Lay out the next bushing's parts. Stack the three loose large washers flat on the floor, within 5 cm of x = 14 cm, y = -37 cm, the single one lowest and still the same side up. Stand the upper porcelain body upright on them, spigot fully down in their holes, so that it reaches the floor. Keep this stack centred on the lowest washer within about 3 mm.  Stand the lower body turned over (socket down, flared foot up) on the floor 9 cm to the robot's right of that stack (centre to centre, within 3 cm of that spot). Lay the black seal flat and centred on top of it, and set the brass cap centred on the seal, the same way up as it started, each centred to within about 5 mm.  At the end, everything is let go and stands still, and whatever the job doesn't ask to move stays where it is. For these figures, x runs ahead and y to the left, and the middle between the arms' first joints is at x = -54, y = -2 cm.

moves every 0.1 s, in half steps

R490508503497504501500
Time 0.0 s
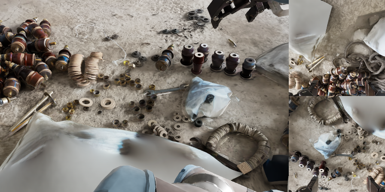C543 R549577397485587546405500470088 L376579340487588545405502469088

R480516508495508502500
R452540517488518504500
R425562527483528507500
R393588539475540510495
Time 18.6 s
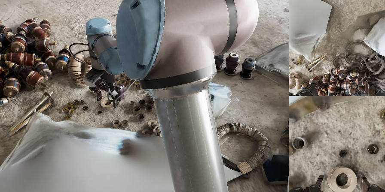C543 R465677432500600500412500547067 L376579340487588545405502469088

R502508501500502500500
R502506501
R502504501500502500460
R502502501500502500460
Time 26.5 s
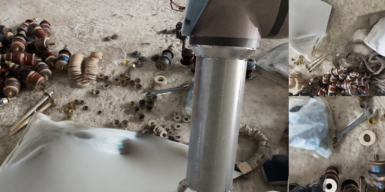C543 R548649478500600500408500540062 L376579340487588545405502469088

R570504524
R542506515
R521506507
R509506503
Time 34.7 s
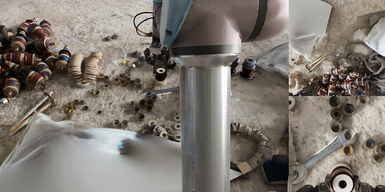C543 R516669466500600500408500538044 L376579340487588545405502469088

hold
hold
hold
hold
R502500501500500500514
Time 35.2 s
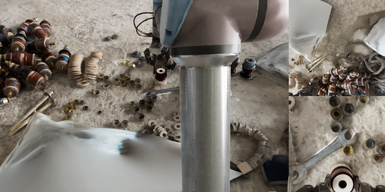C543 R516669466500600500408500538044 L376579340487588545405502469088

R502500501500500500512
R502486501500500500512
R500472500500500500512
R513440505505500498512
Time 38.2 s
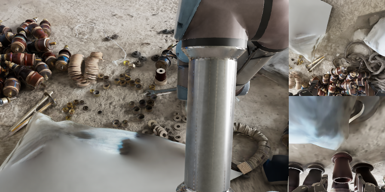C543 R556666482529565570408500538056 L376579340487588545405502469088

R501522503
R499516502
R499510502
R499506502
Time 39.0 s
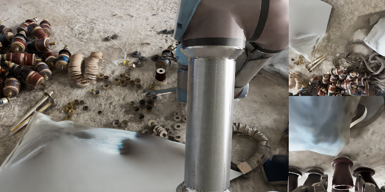C543 R556668482529565571408500538051 L376579340487588545405502469088

hold
R500500500500500500460
R500500500500500500461
R500500500500500500461
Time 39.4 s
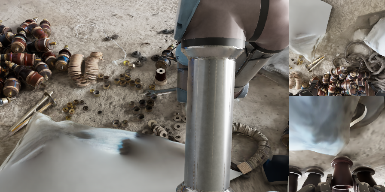C543 R556668482529565571408500538040 L376579340487588545405502469088

R500486500500500500461
R500474500
R494442492497502501490
R489410483494502504490
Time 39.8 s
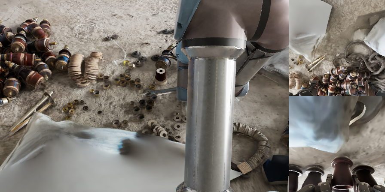C543 R556667482529565570408500538040 L376579340487588545405502469088

R473416457468506519490
R457434434441508535490
R441460409420510548490
R428478390404514557490
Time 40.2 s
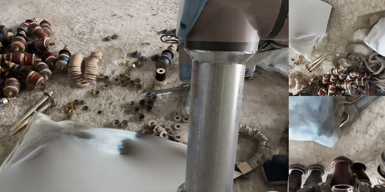C543 R551659476522581555409497541040 L376579340487588545405502469088

R425490376396516561490
R417494367391516564490
R415494362386518564490
R412494359386518566490
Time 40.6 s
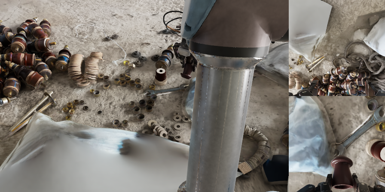C543 R543659464505598521412495547040 L376579340487588545405502469088

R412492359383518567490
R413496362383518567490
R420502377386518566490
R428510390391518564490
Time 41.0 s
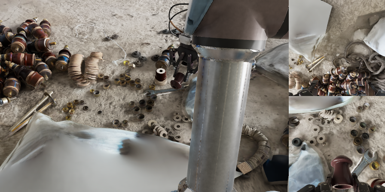C543 R533660447478594473417496555040 L376579340487588545405502469088

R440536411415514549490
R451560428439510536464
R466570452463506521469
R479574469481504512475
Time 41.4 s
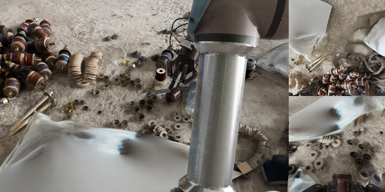C543 R526665437459573446420500560020 L376579340487588545405502469088

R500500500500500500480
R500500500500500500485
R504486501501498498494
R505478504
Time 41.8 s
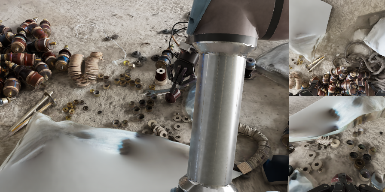C543 R525667436457571444421499561000 L376579340487588545405502469088

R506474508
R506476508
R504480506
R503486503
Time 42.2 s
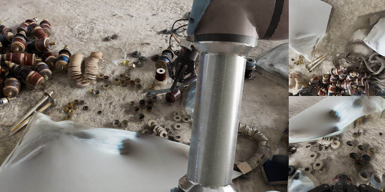C543 R525665437457571444420500561000 L376579340487588545405502469088

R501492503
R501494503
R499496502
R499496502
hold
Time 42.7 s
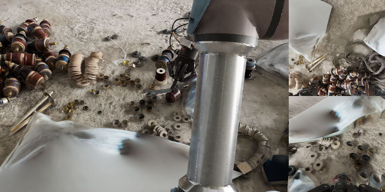C543 R525664437458571444420500560000 L376579340487588545405502469088

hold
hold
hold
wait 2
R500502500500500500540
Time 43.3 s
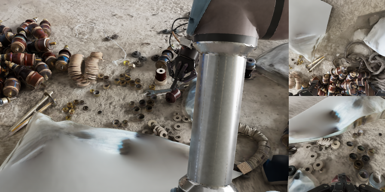C543 R525664437458572444420500560000 L376579340487588545405502469088

R500502500500500500540
R501500498506502496540
R501500498510502491540
R501500498528502476540
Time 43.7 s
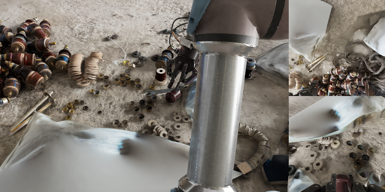C543 R525664437458573445420500561024 L376579340487588545405502469088

R499500497540504463540
R498500499560504449527
R498500499573506437525
R498500499585508428518
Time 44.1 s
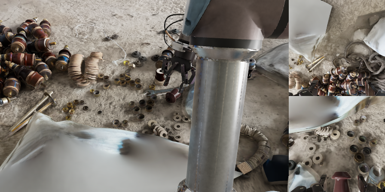C543 R525665437474590464421502562063 L376579340487588545405502469088

R498498499590508423506
R499498502595508421500
R499498502597508422500
R500498500597508422500
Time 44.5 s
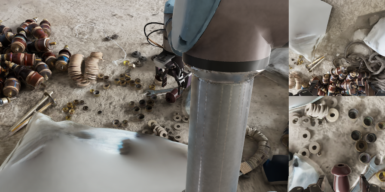C543 R525666438506600502423504564066 L376579340487588545405502469088

R498498499597508422500
R499496497592508426500
R498496495585508432500
R498498493567506447500
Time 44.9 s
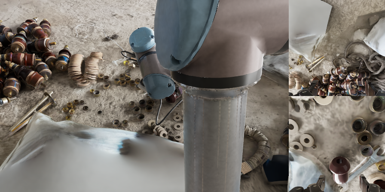C543 R525666438534588534426502567066 L376579340487588545405502469088

R498498493551506458500
R498500493533504473500
R500502494519502483500
R499504496509502493500
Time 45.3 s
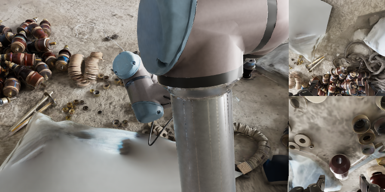C543 R525665438548572550427500569066 L376579340487588545405502469088

R501504496
R501504498
R501504498
R501504498
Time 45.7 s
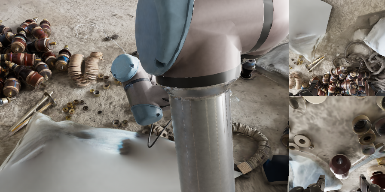C543 R525665437549571551428500569066 L376579340487588545405502469088

hold
hold
hold
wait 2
R502512501500492500493
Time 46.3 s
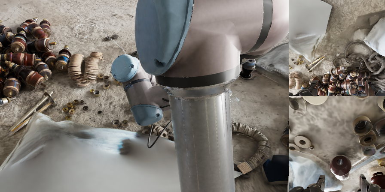C543 R525666437549571551428500569066 L376579340487588545405502469088

R504522499500486500493
R504534499500482500493
R506544500501480498490
R506542500501484498500
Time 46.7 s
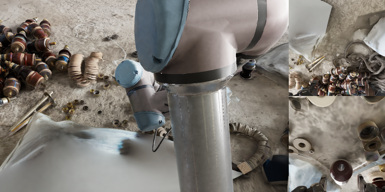C543 R525669437545571554423500564059 L376579340487588545405502469088

R504538501501488498500
R504528501500494500500
R502522501
R502516501
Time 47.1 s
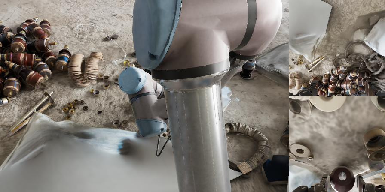C543 R525673437544571556421500561056 L376579340487588545405502469088

R502510501
R502506501
hold
R502502501500500500460
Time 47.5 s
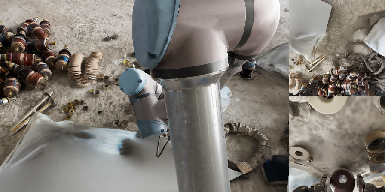C543 R525674437544571556421500561056 L376579340487588545405502469088

R502500501500500500460
R502500501500500500460
hold
R500500500500500500460
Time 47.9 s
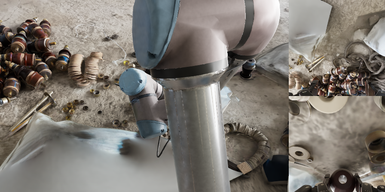C543 R525674437543571556421500561047 L376579340487588545405502469088

R500500500500500500460
R500486500500500500460
R500474500
R506440508501502503490
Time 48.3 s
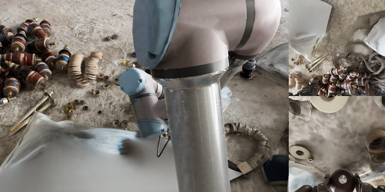C543 R526673437544571555421501561048 L376579340487588545405502469088

R509408518500504506490
R517404531496522530490
R522406540490540554490
R529420550484554575490
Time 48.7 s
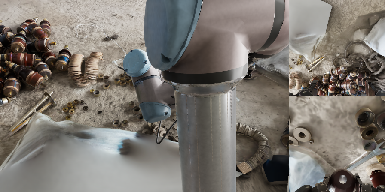C543 R527664440540576551426494567048 L376579340487588545405502469088

R535430559481564591490
R538438566480570599490
R540444573480574601490
R536450578479576603490
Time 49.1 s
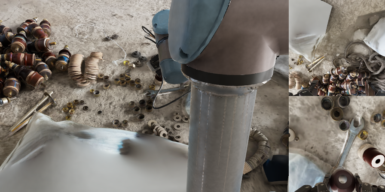C543 R531658447522590537449478583048 L376579340487588545405502469088

R534456584479576603490
R527466588477576602490
R521474590476576604490
R515486592476574604490
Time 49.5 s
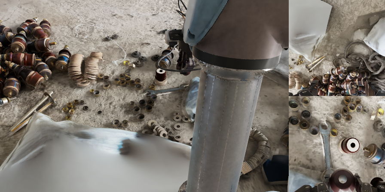C543 R535654458487596525494474596048 L376579340487588545405502469088

R509494594476574604490
R507506589479574603490
R504516584478572600490
R505542572484556577490
